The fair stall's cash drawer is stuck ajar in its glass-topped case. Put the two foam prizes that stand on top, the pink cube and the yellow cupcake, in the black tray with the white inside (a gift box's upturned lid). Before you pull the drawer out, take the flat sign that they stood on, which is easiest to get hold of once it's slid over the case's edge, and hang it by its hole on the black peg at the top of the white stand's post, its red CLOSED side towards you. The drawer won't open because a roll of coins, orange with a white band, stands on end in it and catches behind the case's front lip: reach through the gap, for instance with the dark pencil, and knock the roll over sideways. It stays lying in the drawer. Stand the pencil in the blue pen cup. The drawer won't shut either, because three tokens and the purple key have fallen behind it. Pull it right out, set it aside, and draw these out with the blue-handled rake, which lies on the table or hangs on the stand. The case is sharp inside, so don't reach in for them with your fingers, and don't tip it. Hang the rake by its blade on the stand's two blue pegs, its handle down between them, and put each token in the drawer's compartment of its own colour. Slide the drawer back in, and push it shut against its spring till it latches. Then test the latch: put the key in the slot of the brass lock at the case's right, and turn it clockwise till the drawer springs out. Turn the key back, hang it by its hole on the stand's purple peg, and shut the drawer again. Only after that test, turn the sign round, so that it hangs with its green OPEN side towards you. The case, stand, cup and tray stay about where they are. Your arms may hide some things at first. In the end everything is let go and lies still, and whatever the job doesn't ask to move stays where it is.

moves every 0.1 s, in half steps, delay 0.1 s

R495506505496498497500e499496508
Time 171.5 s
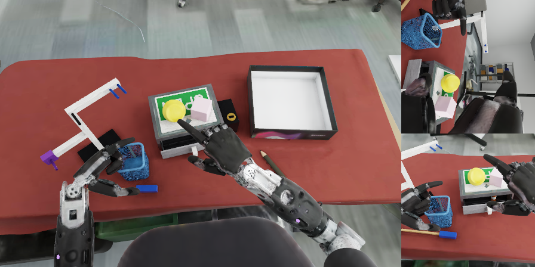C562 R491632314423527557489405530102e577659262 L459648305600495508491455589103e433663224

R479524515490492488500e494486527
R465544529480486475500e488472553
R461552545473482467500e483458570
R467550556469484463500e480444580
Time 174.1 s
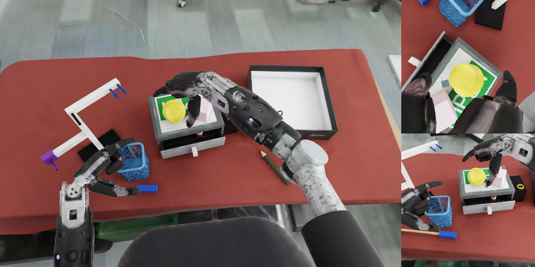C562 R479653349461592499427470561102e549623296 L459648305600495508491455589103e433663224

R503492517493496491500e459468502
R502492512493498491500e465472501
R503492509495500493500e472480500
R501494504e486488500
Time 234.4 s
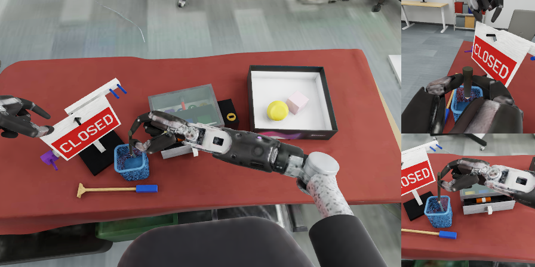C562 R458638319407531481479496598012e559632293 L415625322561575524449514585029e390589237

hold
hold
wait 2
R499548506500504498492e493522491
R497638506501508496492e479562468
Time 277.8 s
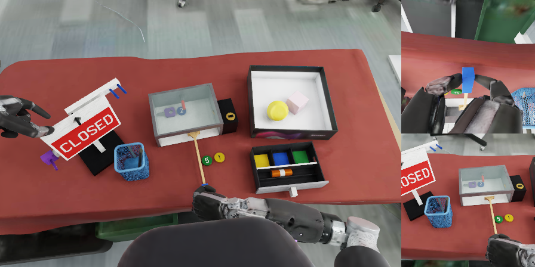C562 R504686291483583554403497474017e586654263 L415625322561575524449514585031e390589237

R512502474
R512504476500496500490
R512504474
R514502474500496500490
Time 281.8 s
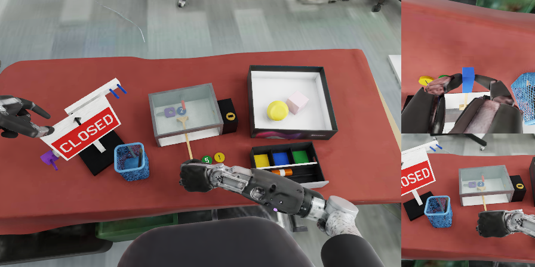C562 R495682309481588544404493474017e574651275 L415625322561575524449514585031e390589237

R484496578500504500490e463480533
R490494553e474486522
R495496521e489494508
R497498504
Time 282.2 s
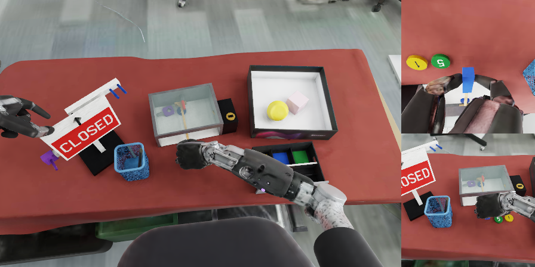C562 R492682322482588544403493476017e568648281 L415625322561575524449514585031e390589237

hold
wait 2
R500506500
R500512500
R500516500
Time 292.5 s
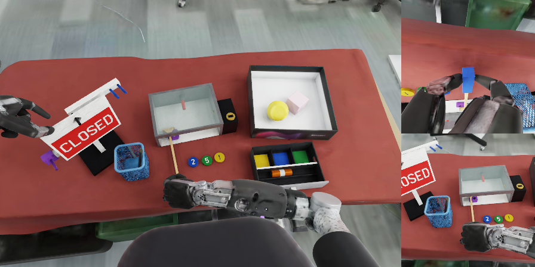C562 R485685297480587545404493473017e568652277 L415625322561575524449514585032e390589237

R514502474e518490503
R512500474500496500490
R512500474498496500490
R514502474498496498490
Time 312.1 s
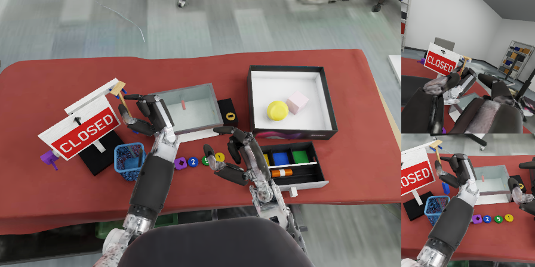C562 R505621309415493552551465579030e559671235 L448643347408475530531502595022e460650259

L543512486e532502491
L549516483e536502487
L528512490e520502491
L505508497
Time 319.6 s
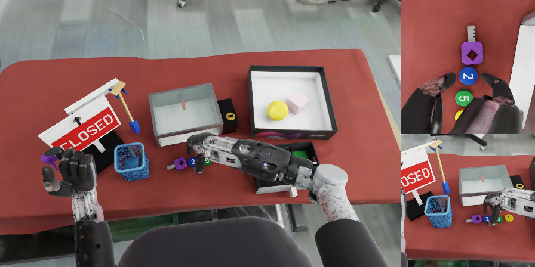C562 R493688323483598493471502596042e566638288 L422622297477403494492495600022e446666222

R500506498
R500504498
R500504498
R500504498
R500504498
R500504498
R500504498
R500504498
R500504498
R500504498
R500504498
R500504498
R500504498
R500504498500500498495
R500504498500500498495
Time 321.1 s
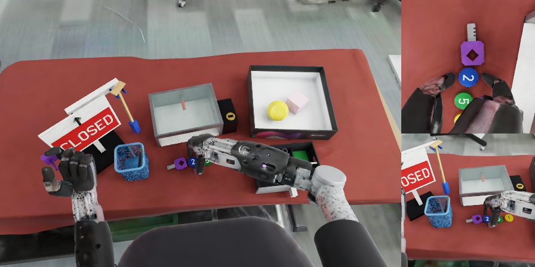C562 R493689323483598493471502596043e566639288 L422622297477403494492495600022e446666222

R500504498500500500489
R500504498500500500489
R500504498500500500489
R500504498500500500489
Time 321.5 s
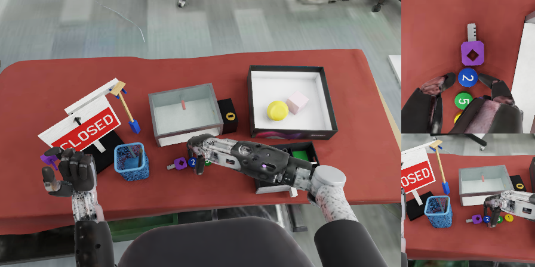C562 R493689323484598493471502596032e566639288 L422622297477403494492495600022e446666222

R500504500500500500489
R500502500500500500495
R500502500500500500495
R500504500500500500495
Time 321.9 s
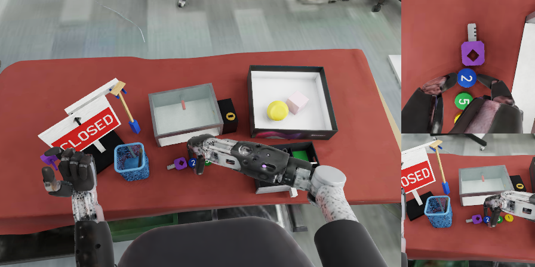C562 R493689323484598493471502596030e566639288 L422622297477403494492495600022e446666222

R500504500500500500505
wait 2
R502494498500498502500e504500499
R507472497498490510500e521496497
R515440496497478518500e539492494
R527416496501470520500e552488490
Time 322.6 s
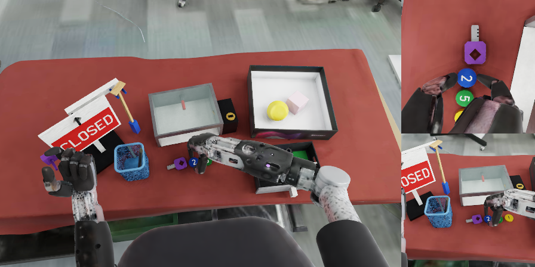C562 R494685322479597491465501594029e569638287 L422622297477403494492495600022e446666222

R537402496507466521500e559484485
R546398493511464518500e559480483
R550408491515466510500e553480482
R544426493516472504500e543484484
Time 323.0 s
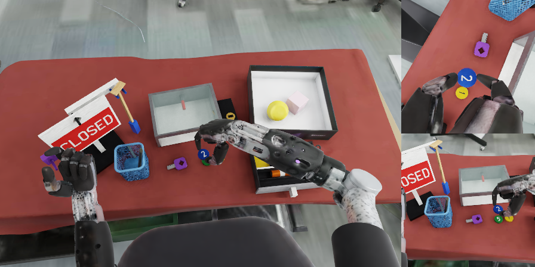C562 R502665320470595489442491581029e580635284 L422622297477403494492495600022e446666222

R529454494512484502500e526490490
R510482498506494501500e511496496
R502496498
hold
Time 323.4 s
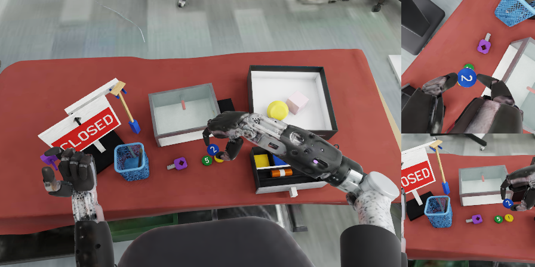C562 R507658320469595492434485574029e586633282 L422622297477403494492495600022e446666222

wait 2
R521508507503500496500e511502492
R579536524512500486500e539504470
R650566535523500469500e567500444
R700578529523498455500e582492426
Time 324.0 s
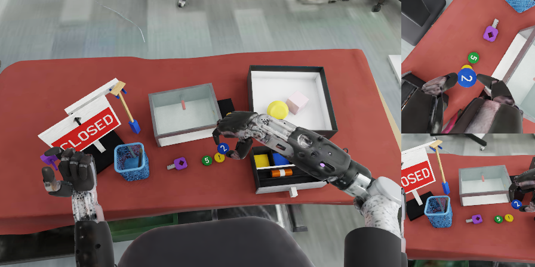C562 R519663323478597499432485572029e591633278 L422622297477403494492495600022e446666222

R711570508518494448500e579482421
R685552492510492451500e563476433
R621528486503494466500e537480457
R548508493502498488500e515490482
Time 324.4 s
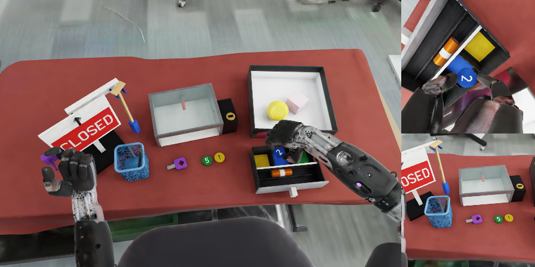C562 R558676324512599510426502567029e605630264 L422622297477403494492495600022e446666222

R508500499
hold
hold
hold
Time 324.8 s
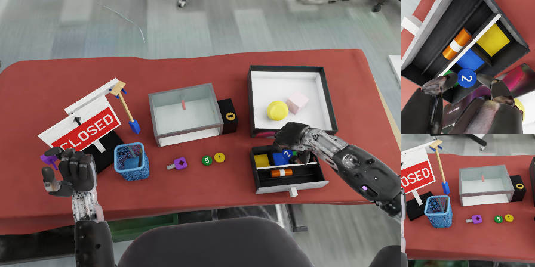C562 R561676324515598511425504566029e606629262 L422622297477403494492495600022e446666222

R499512504502496502500e496506499
R499534508503490505500e492520497
R499540504501490506500e490522497
R500520500e496512497
R500504502
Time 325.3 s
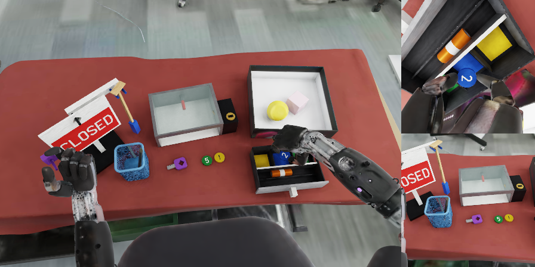C562 R561681325511599513422500562029e605632262 L422622297477403494492495600022e446666222

hold
hold
hold
hold
R500500500500500498525
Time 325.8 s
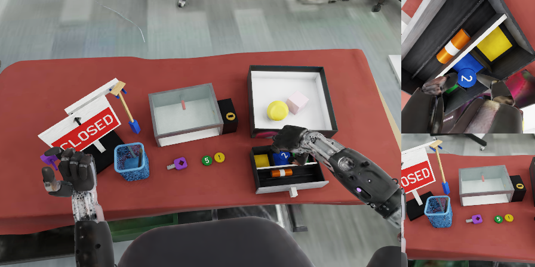C562 R561682325511599513422500562029e605632262 L422622297477403494492495600022e446666222

R500500500500500500525
R500500500502500500512
R500500500500500500505
hold
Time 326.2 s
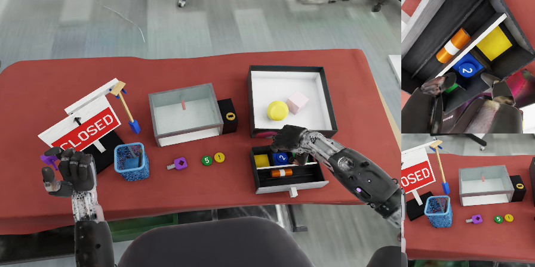C562 R561682325511598514421500562041e605632262 L422622297477403494492495600023e446666222

hold
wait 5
R470482495504488503500e499494506
R410440478511464510500e499480518
R372412454516444515500e498468528
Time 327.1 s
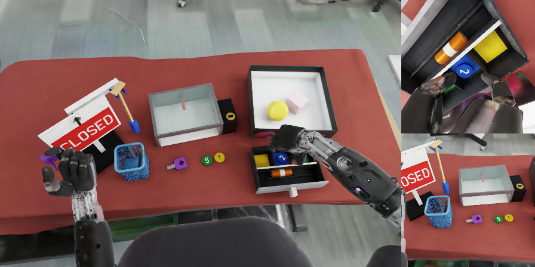C562 R556679324508598516417498556041e605631263 L422622297477403494492495600023e446666222

R398430454513452510500e499472522
R457470475505480505500e498488510
R493494495
hold
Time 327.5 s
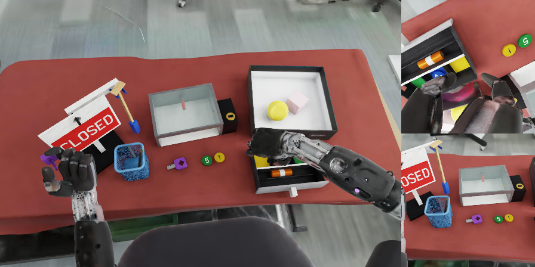C562 R540668317498597523406490534041e605627267 L422622297477403494492495600023e446666222

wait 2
R492504501498502502500e495502505
R471512504495506505500e485506518
R444526506489512508500e468512536
R424536507485518508500e452514551
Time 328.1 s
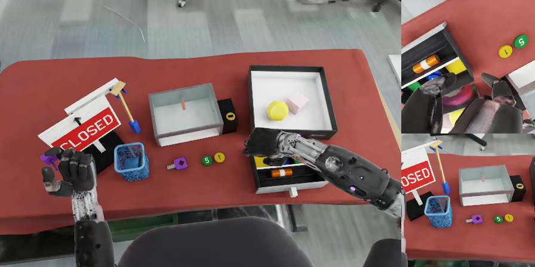C562 R536670318495598520408488538041e602628270 L422622297477403494492495600023e446666222

R412540507485522504500e438508561
R408542508486522498500e427500568
R411540511489522490500e417492568
R421534512494522485500e414484562
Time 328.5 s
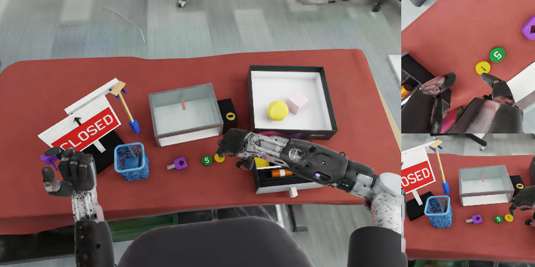C562 R518678319496599510417491554041e589629282 L422622297477403494492495600023e446666222

R433526514501522482500e417478552
R449518516507518483500e427474541
R465510517508514485500e443476530
R482506513505508491500e465486517
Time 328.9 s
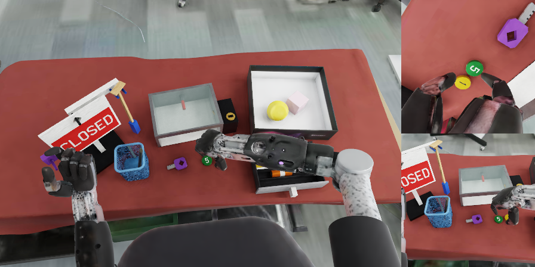C562 R505683322509599511426500567041e574625292 L422622297477403494492495600023e446666222

R493502505e487494506
hold
hold
hold
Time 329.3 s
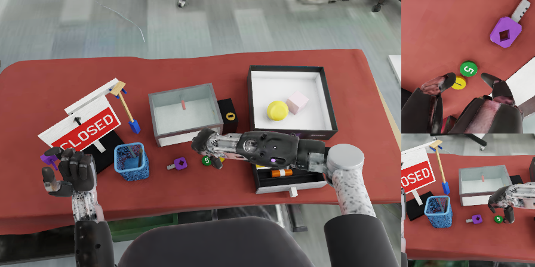C562 R504684324512599512427501569041e570624293 L422622297477403494492495600023e446666222

hold
R500512500e496506499
R500536500e492520497
R502542498e491524495
R503524496e496512497
R500506498
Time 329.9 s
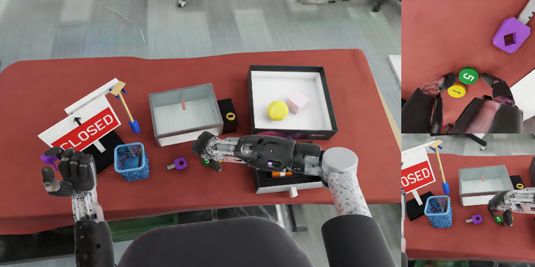C562 R504689324512599512427501569042e569626293 L422622297477403494492495600023e446666222

R500504498
R500504498
R500504498
R500504498
R500504498
R500504498
R500504498
R500504498
R500504498
R502504498
R500504498
R500504498
R502504498500500498495
R502504498500500498495
R500504498500500500489
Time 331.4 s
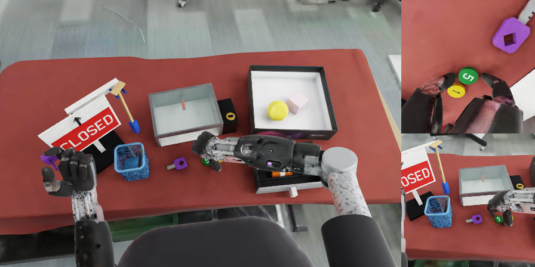C562 R503689324512599512427501569042e568626293 L422622297477403494492495600023e446666222

R500504498500500500489
R502504498500500500489
R500504498500500500489
R500504498500500500489
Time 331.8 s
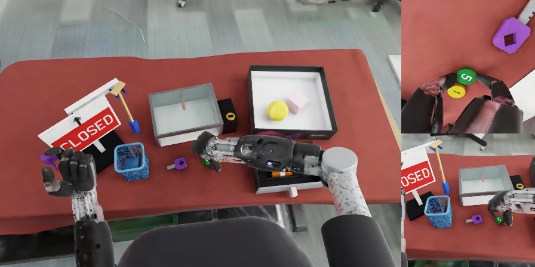C562 R504689324512599512427501569029e568626293 L422622297477403494492495600023e446666222

R500504498500500500495
R500504498500500500495
R500504498500500500495
R500504498500500500505
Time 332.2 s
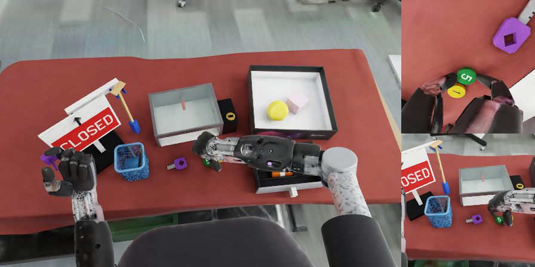C562 R504689324512599512427501569029e569627293 L422622297477403494492495600023e446666222

R500504498
R500504498
R500504498
R500504498
R500504498
R500504498
R500504498
R500504498
R500504498
R500504498
R500504498
R501504496e502504498
R502500488497496506500e513512492
R503496480492490511500e527524482
R506488475491488517500e538532474
R513478480495488519500e548534465
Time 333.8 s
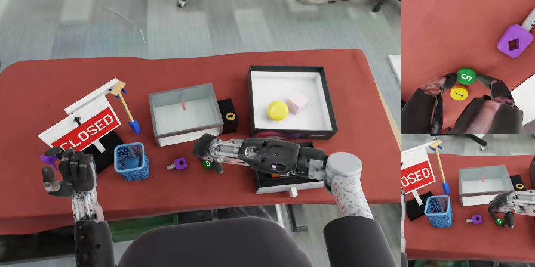C562 R504688321506599510424498565029e573630290 L422622297477403494492495600023e446666222

R526470486497488520500e555536458
R541462494503490519500e560534451
R556458503510492516500e561530443
R569456509515494510500e560526440
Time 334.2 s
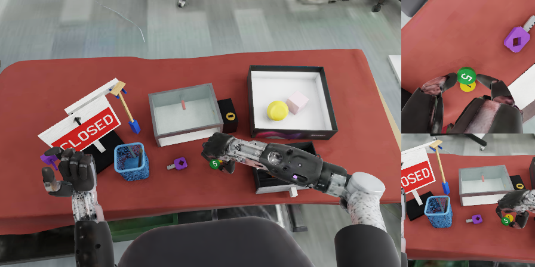C562 R510681319492599511419487558029e584637281 L422622297477403494492495600023e446666222

R581456514517498505500e556520440
R587458515520498499500e550512441
R585462513521500493500e542506448
R575466510518502491500e533502457
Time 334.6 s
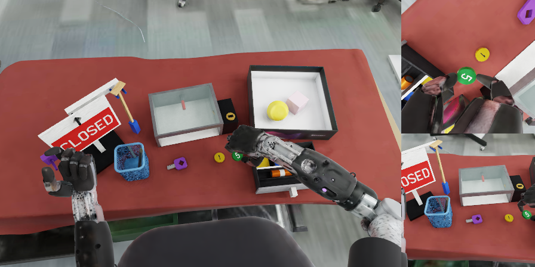C562 R527672322490597524418478553029e594640269 L422622297477403494492495600023e446666222

R558474507513500492500e523500467
R536484503509500495500e513500480
R514494500e505500493
R504498501
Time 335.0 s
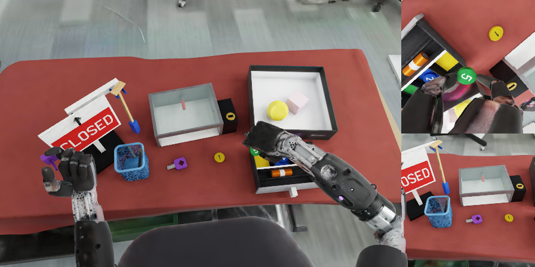C562 R537668323494595532417477551029e599641263 L422622297477403494492495600023e446666222

hold
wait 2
R543510507502506488500e508502485
R640536513503518464500e526506447
R718552505498528445500e537504419
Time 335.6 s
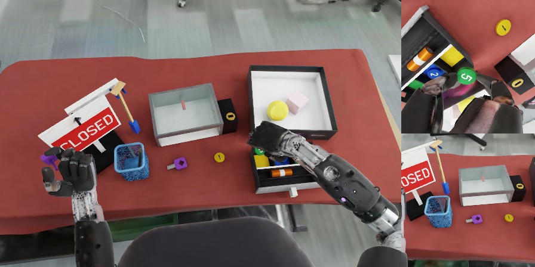C562 R545670325503594534417483554029e601641260 L422622297477403494492495600023e446666222

R690542489493524452500e529500432
R587518489495512479500e513498468
R519504497
hold
